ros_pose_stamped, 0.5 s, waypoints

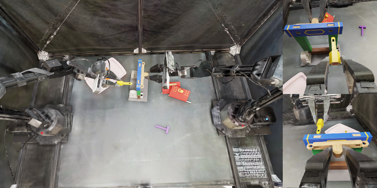R 196 -24 163, 11 96 -27, 99 -12 -2, 19. L 159 115 159, -10 -86 -50, -99 11 1, 23. Camera -171 24 869, 35 -2 -94, -4 -100 1
right_pose: {position: {x: 0.1961, y: -0.0242, z: 0.1625}, orientation: {x: -0.599, y: -0.524, z: -0.447, w: 0.409}}
right_gripper: {position: 0.0187}
left_pose: {position: {x: 0.1587, y: 0.1151, z: 0.1593}, orientation: {x: 0.579, y: -0.644, z: 0.329, w: 0.378}}
left_gripper: {position: 0.0233}

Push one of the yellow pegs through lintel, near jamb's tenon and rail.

right_pose: {position: {x: 0.1961, y: -0.0243, z: 0.1624}, orientation: {x: -0.599, y: -0.524, z: -0.446, w: 0.409}}
right_gripper: {position: 0.0000}
left_pose: {position: {x: 0.1622, y: 0.1005, z: 0.1612}, orientation: {x: 0.579, y: -0.640, z: 0.336, w: 0.379}}
left_gripper: {position: 0.0000}
